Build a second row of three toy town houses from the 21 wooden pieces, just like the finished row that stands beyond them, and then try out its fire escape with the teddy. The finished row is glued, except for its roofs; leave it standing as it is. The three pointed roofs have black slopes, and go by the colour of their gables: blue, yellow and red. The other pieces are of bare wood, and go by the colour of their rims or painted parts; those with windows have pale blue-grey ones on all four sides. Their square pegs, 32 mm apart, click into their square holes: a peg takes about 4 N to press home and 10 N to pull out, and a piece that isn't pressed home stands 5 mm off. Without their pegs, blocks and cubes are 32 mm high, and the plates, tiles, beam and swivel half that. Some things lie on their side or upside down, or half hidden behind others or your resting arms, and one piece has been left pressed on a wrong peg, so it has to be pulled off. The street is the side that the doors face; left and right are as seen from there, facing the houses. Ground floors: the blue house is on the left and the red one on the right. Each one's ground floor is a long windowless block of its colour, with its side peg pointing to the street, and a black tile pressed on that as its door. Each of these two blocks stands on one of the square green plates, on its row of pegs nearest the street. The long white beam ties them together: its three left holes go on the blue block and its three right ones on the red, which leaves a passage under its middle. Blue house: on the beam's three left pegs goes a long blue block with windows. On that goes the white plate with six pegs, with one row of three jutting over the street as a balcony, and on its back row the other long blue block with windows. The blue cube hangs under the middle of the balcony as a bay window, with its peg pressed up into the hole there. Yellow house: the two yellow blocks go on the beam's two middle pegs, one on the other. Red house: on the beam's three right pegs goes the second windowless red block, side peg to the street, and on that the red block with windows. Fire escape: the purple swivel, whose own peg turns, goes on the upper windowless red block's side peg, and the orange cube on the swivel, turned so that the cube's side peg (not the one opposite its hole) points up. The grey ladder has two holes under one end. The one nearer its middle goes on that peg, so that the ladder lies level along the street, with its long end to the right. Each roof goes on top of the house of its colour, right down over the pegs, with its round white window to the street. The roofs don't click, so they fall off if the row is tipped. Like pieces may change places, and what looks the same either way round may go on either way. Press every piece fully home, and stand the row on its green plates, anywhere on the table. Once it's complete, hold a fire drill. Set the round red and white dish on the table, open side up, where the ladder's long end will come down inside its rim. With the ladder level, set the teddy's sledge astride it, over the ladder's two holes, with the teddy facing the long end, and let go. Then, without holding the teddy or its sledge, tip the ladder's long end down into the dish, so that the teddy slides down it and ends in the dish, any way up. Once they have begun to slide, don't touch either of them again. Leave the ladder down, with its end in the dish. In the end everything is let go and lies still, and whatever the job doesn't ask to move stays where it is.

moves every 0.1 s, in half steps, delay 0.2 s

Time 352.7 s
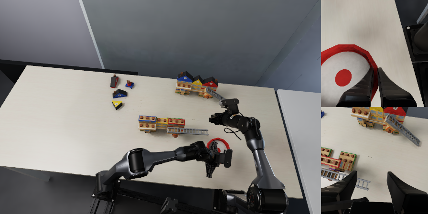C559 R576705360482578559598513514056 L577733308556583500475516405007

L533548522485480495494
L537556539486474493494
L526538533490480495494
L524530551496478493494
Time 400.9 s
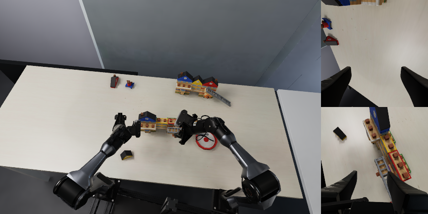C559 R524714344446581525545503589056 L451724352474584548501550414086

R422520475500462500500 L488486553503468479500
R430518479500468500500 L490486549503470479500
R428520476500466500500 L490488552504470478500
R422522473500464503500 L488488559504470478500
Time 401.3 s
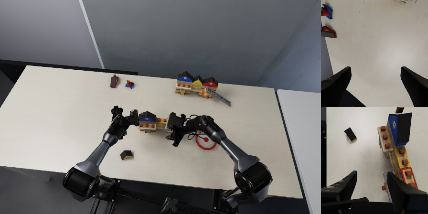C559 R513718342443581515528502596056 L449723360474586544519549415086

R428522476500466503500 L489488557504472478500
R424526474500466503500 L489490560506472476500
R421528474500464503500 L488490562507472475500
R422526473503466503500 L489490563509472476500
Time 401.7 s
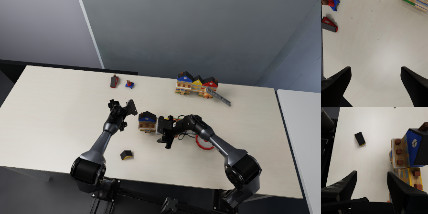C559 R500722340440580505508500600056 L446724371476588540539547421086

R422530473501466504500 L488490564509472476500
R421534471501466504500 L487492567510474475500
R420538472501466504500 L487492570509474474500
R421542471501466504500 L487492576510474472500
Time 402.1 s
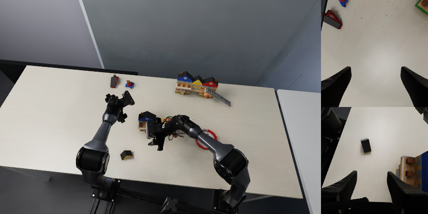C559 R489727337439579497493498600056 L444725380479589540553544428086

R424546471501468504500 L487492579512474471500
R428546473500470506500 L487492576513474472500
R436546473498474504500 L485494580513476472500
R445546474498478504500 L485494583513476472500
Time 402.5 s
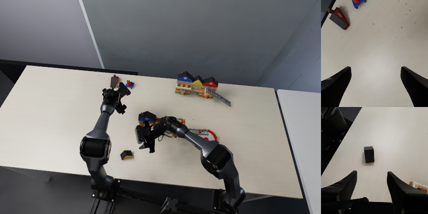C559 R476734335438578488476496597056 L441727393485590541568539438086

R453542477499480501500 L485492580514478474500
R463542479499484501500 L485492580516478473500
R469542480497486500500 L485492583517478471500
R473540481496488501500 L485492585517478471500
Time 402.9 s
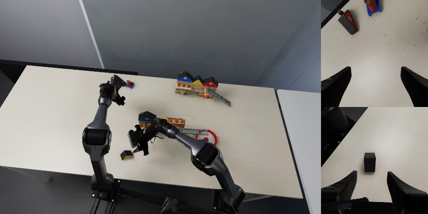C559 R467743333439577481466496594056 L438730406491590544580533449086

R478534484494490500500 L485492585517480471500
R484530485494492500500 L485492585519480473500
R488526484496494498500 L483492587520480471500
R491516484496496498500 L485492588521482473500
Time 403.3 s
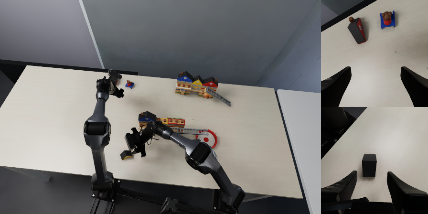C559 R464750332440577478462497592056 L434734420498587549589525461086

R492506485 L485490588523482472500
R495498488 L485490588523484472500
R496496490 L491482559518488478500
R496498490 L492480555518490481500
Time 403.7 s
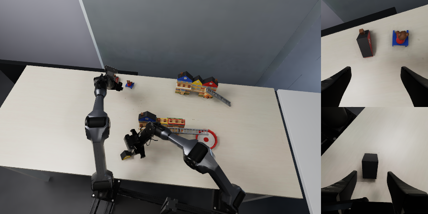C559 R463753331441578476461498592056 L431738434503582557595516472086

R496496490 L492478555519492483500
R496498490 L492476558521492481500
R498498491 L491478550518492484500
R500500494 L493476541516494485500
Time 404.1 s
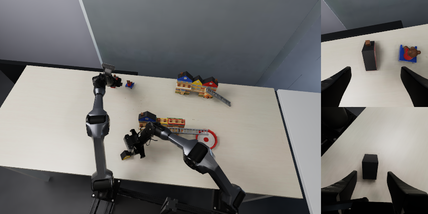C559 R463753331441577476460498592056 L429741444507577563597509478086

L495472534515496487500
L498470528515496490500
L500468524513498491500
L500468521512498492500
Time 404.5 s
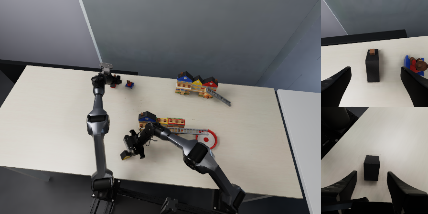C559 R462753330441577475460499592056 L427743450509573567598504482086

L500468521512498492500
L499468520512498492500
L499468517512498492500
L499466511510498494500
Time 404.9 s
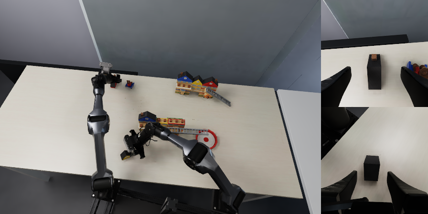C559 R462752330441577475460499592056 L427744454510570570599502484086

L501464507509498495500
L504462504507500496500
L504462504507500496500
L503462503506500498500
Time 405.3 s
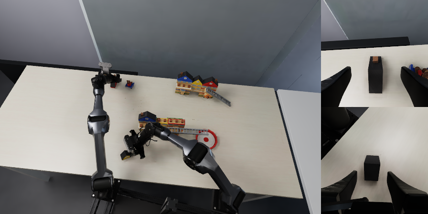C559 R462753330441577475460499592056 L426745455510569572599501485086

L504464502504500496500
L504470502
L503480497
L503490497
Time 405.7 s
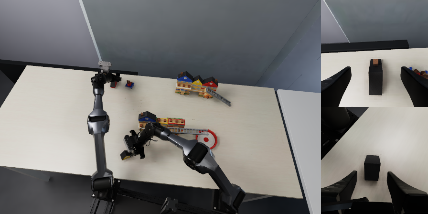C559 R462753330442577475460499592056 L426741455511567573599501485086

hold
hold
L500496500
L500496500
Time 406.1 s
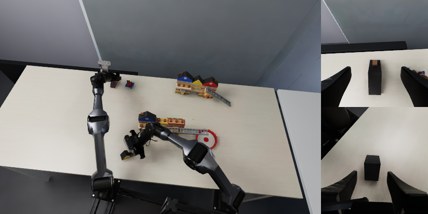C559 R462753330442577475460499592056 L427741455511568573599500485086

L500496500
hold
hold
hold
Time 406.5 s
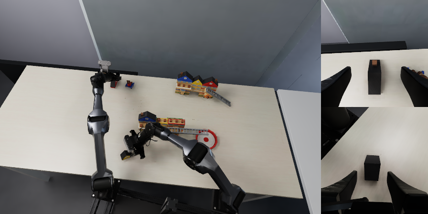C559 R462753330442577475460499592056 L427740455511568573599500485086

hold
hold
hold
hold
hold
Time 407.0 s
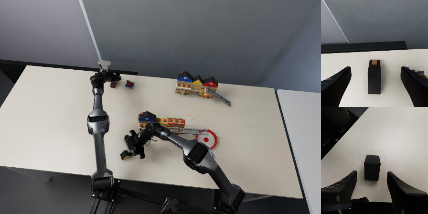C559 R462753330442577475460499592056 L427740455511568573599500485086

hold
R492514497 L499516501
R486528493 L497532500
R485530492 L497536500
R483536493 L497530503501502501470
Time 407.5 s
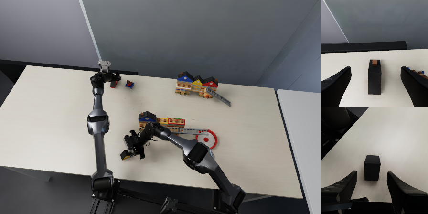C559 R462753329442577475460500592056 L427741455511568573599499485086

R485532498 L500520506501502501470
R484528500 L500516506501502501483
R486522502 L500518506
R486518502 L500518506
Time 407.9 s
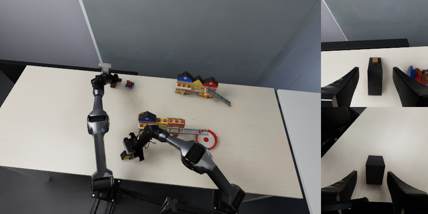C559 R461759327443577473460502592056 L426745455511567573599500485057

R486518502 L500516503
R484518503 L501512501
R484518503 L501510501
R486512502 L501510501
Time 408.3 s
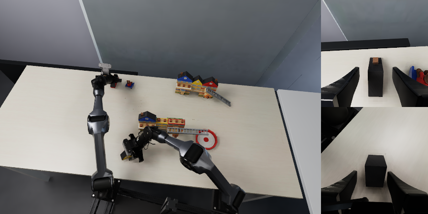C559 R460761327443577473460502592056 L426746456511567573599500485057

R489508502 L501508501
R490504504 L501506501
R491502505
R491502505
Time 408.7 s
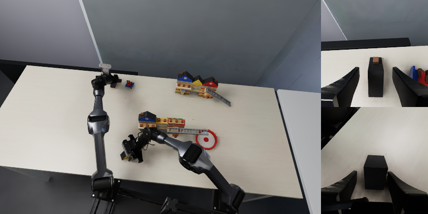C559 R460763327443577473460502592056 L426747456511567573599500485057

R493504504
R494502502
R496502501
hold
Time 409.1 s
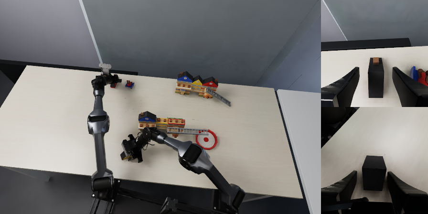C559 R459763327442577474460500592056 L426747456511567574599500485057

hold
hold
hold
hold
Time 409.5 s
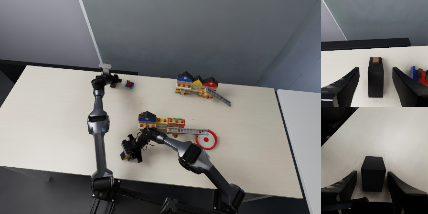C559 R459763327442577475460500592056 L426747456512567573599500485057

R500500500499500501465
R500498500499500501465
R500500500500500500479
R501500501500500500490
R513468494500500500490
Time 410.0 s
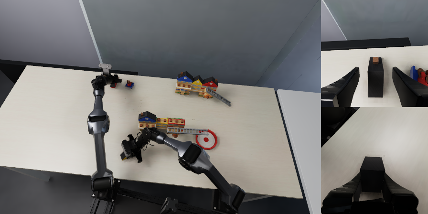C559 R458763327441577474460500591032 L426747456512567573599500485057

R525436489501502501490
R543408486
R556390491503506503490
R576388502503510503490
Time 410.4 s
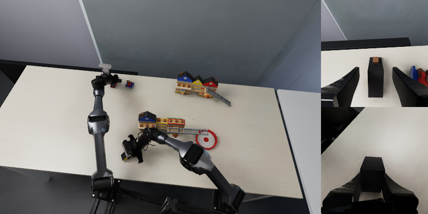C559 R460759326441577474460500591032 L426747456512567573599500485057

R593392509500514500490
R605402519500518500490
R609408527501520499490
R602426530500520497490
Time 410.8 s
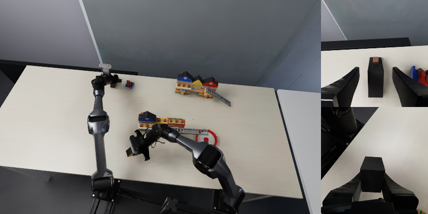C559 R473739327437576481467496594032 L426747456512567573599500485057

R592440531499518499490
R585452529499518499490
R558470518497512497490
R557472522497514497490
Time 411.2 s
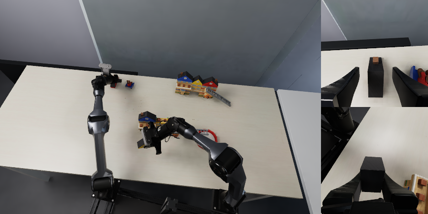C559 R485728333435575488476495597032 L426747456512567573599500485057

R565474528497516497490
R576468537497518497490
R558476526499514499490
R556480530497514497490
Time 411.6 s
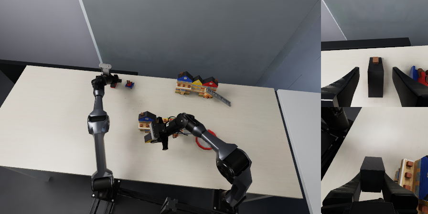C559 R496723339434575495486495599032 L426747456512567573599500485057

R560482535497516497490
R571480547497520497490
R555482535499514499490
R547488541497512497490
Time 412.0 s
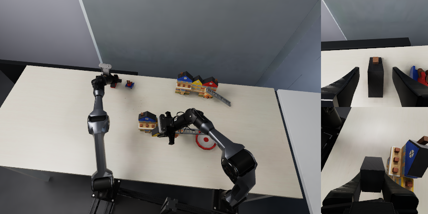C559 R504720346434576501496495600032 L426747456512567573599500485057

R544492552496514498490
R550494568495516497490
R538502549495512497490
R519516542495506497490
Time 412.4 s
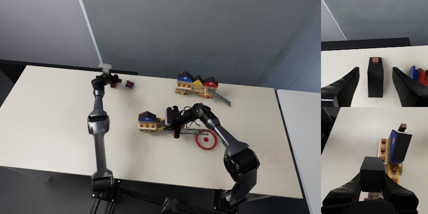C559 R511718355434575506504495600032 L426747456512567573599500484057

R502524538495502497490
R496526541495500497490
R499524535495500497490
R501520528
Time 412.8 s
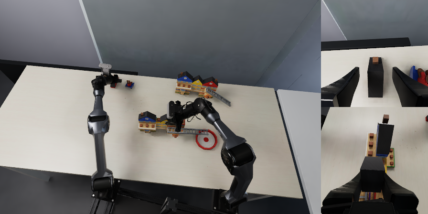C559 R512720362435576507506497600032 L426747456512567573599500484057

R505512517
R502512509
R501512504
R498514504
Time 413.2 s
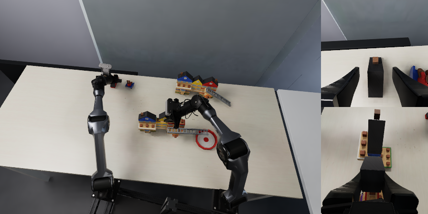C559 R511723366435576506506497600032 L426747456512567573599500484057

R497516505
R494516505
R491516502
R493510504
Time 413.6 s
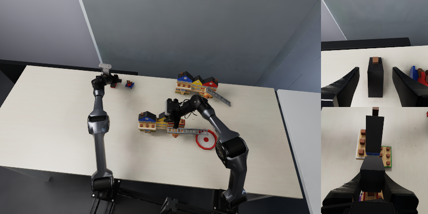C559 R511726367436577504506499600032 L426747456512567573599500484057

R496504504
hold
hold
hold
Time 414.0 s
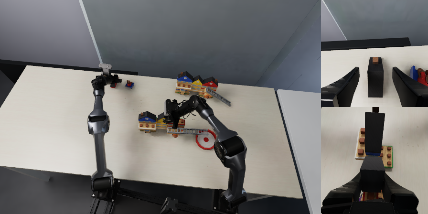C559 R510727367436577504505500600032 L426747456512567573599500484057

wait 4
R497502497
R495504497
R492504497
R492506497
R495510497
R497516497
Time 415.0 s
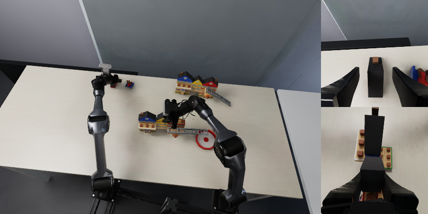C559 R508727367436577504506499600032 L426747456512567573599500484057

R500514497
R502510496
R502508496
R502506496
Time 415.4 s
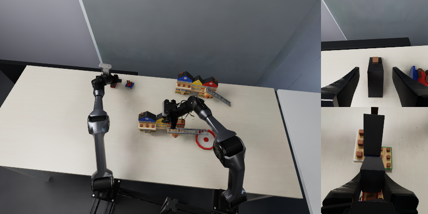C559 R508728368436577505506499600032 L426747456512567573599500484057

R500506494
R500506494
R502504496
R500502497
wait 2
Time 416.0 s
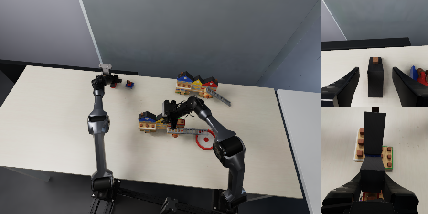C559 R508729367436577505506499600032 L426747456512567573599500484057

R501502499
R503502497
R503502497
R504502496
R503502497
R501502499
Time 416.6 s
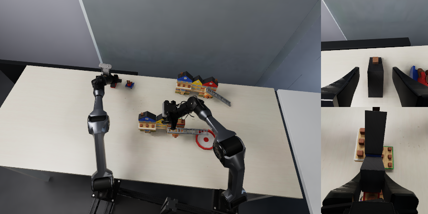C559 R508730367436577505506499600032 L426747456512567573599500484057

R503502500
R503502497
R503506497
R503508497
R501510499
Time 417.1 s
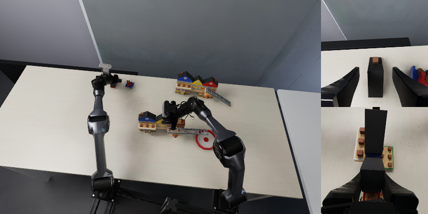C559 R508730367436577505506499600032 L426747456512567573599500484057

R500510500
R500508500
R501508499
R501506499
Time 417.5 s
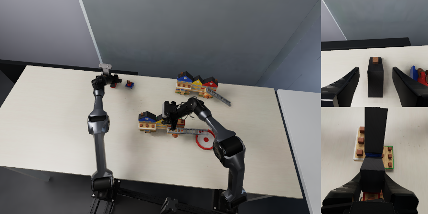C559 R508731367436577505506499600032 L426747456512567573599500484057

R501506499
R500506500
R500506500
R501504499
R501504499
R500504500
R500504500
R500504500
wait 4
R500502500500500497525 L501524507
R500502500500500497525 L502546517501502499500
R500498500501500499518 L503544516
R506472500 L503544519
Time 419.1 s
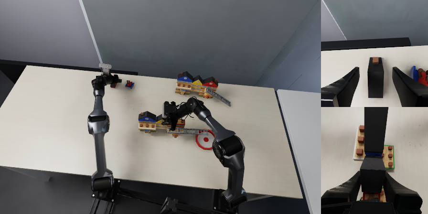C559 R508733367437578503506500600053 L426750457512567573599500484057

R510458502 L506534519
R511456501 L506522516
R513450502 L504516507
R513450502 L501508501
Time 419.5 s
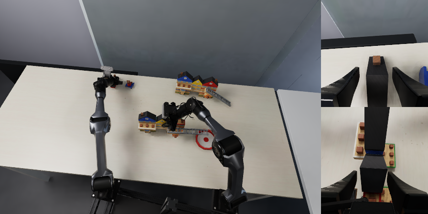C559 R509732367437578504506500600056 L427757459512566574599500483057

R513450502
R513452502
R513454502
R511456501
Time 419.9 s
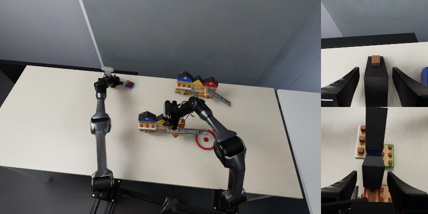C559 R510729367437578504506500600056 L427758460513567573599500483057

R511456501
R510458502
R508464503
R507470502
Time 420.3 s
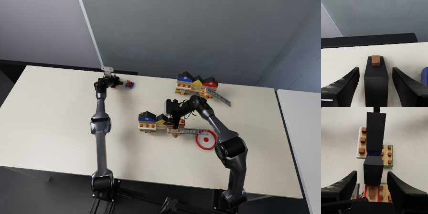C559 R511726366437578504506500600056 L427758460513567573599500483057

R505472503
R504474502
R504478502
R503486500
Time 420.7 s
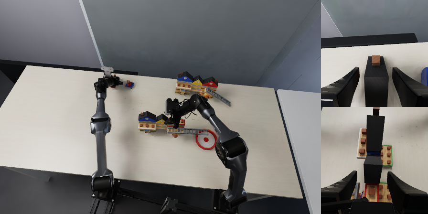C559 R511724367437578504506499600056 L427758460513567573599500483057

R501494501
hold
hold
hold
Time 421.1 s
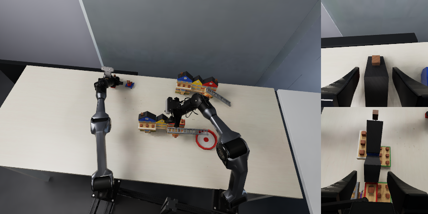C559 R512722367437577505506498600056 L427758460513567573599500483057

hold
R522484491500506500500 L501498501501500501464
R544466483503510500500 L500498500501500501464
R552460481504512499500 L501496501501500501478
R563462484504518496500 L500494503503500500491
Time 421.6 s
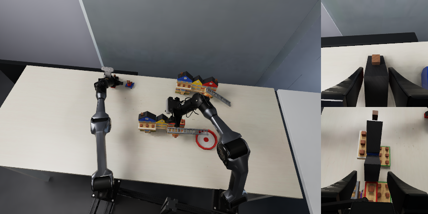C559 R513720366437577506507498600056 L427759459513567573599499483037

R572468485503522495500 L501494504503500500490
R580470485503524495500 L501494504503500500490
R584476490503528495500 L507470499
R587482495505530493500 L510448494501502501490
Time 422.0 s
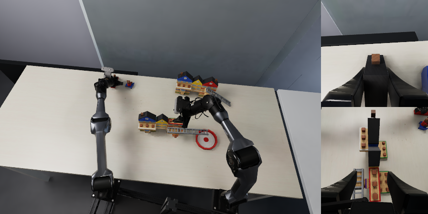C559 R524712363439578514517495598056 L427759459512567573599499484031

R585486500505532493500 L513434491
R582490505506532492500 L525426477499506501490
R580492506506532492500 L537430467493510501490
R579496508505532493500 L548434458490514501490
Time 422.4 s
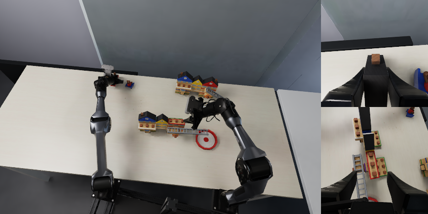C559 R540707362446580526533492594056 L429750458513567574598501482031

R580498509505534493500 L555440451490516501490
R579500510503534492500 L560448447490518501490
R579502510503534492500 L563452447492520499490
R569504511505530493500 L564454446493520498490
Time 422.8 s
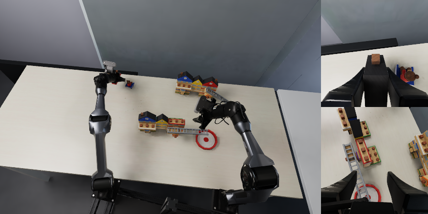C559 R552706362455581537549488587056 L436739452517570569597501475031

R559506512503524495500 L566456445493520498490
R550506512503522495500 L567458443494522500490
R534506508502514496500 L548472460496516498490
R518504505503508497500 L549474459496516498490
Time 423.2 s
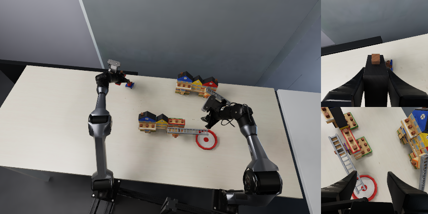C559 R563706363463583543560486579056 L446731443524572565594501465031

R507504505 L552474454496518498490
R504504504 L563468444496520498490
R502504506 L551474458497516497490
R502504506 L551474458499518499490
